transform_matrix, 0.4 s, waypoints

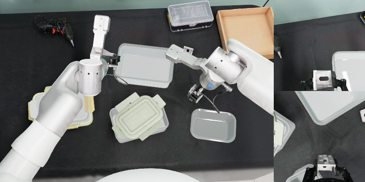R 491 -187 82, 12 12 -98, 77 -64 1, 35. L 629 94 91, 65 -11 -75, -15 -99 1, 41. Camera 107 14 1055, 38 -1 -93, -4 -100 0
right matrix: 0.631 0.766 0.122 0.491 0.756 -0.642 0.123 -0.187 0.173 0.014 -0.985 0.082; gripper: 0.035
left matrix: 0.743 -0.148 0.653 0.629 -0.101 -0.989 -0.108 0.094 0.662 0.014 -0.749 0.091; gripper: 0.041

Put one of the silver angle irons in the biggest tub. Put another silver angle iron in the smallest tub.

right matrix: 0.911 0.377 0.169 0.416 0.371 -0.926 0.067 -0.228 0.182 0.002 -0.983 0.093; gripper: 0.000
left matrix: 0.585 -0.621 0.522 0.617 -0.461 -0.784 -0.415 0.007 0.667 0.002 -0.745 0.109; gripper: 0.000
